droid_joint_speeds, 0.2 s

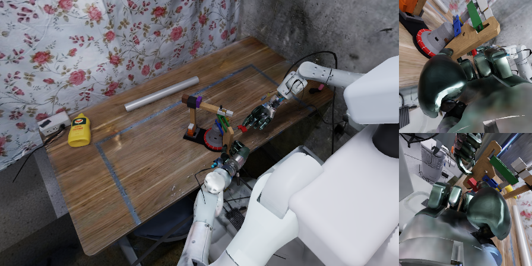R joints -50 -61 -20 -111 106 -65 -9, 368 -71 133, 15 99 0, -3 1 100, 14, tips 44 -144 240, 43 -167 240, 37 -138 147, 59 -137 142, 72 -143 123. L joints 82 66 25 -131 156 3 23, 339 34 107, 93 -30 -23, -31 -95 0, 12, tips -29 159 227, -29 183 227, -9 153 138, 12 156 132, 27 165 118. Camera -57 482 1002, 47 -35 -81, -59 -80 0

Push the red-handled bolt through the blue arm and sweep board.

[0.00, 0.00, 0.00, 0.00, 0.00, 0.00, 0.00, 1.00, 0.000, 0.000, 0.000, 0.000, 0.000, 0.000, 0.000, 0.000, 0.000, 0.000, 0.000, 0.000, 0.000, 0.000, 0.000, -0.03, -0.04, 0.02, -0.04, 0.01, -0.08, -0.05, 1.00, 0.000, 0.000, 0.000, 0.000, 0.000, 0.000, 0.000, 0.000, 0.000, 0.000, 0.000, 0.000, 0.000, 0.000, 0.000]
